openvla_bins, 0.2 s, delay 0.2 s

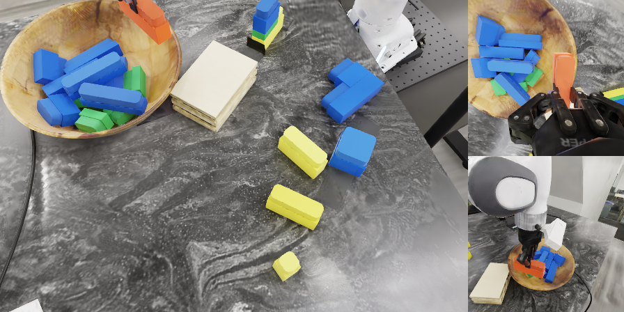R -175 -286 716, 1 46 89, 75 -59 30, 23. Camera 685, 0 -45 -89

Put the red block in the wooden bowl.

117 138 143 128 127 129 0
